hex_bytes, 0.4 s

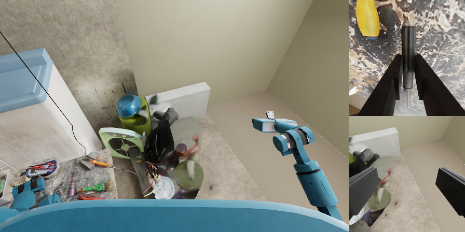R 435 647 532, 4 66 75, 100 -3 -3, 72. L -714 1031 175, -14 98 -16, 70 21 69, 15. Base. Camera 1084, -1 75 66, 100 1 0

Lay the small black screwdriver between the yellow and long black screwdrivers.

80080080080080080000092A81E7FD7FF7B46A3FFF800800800
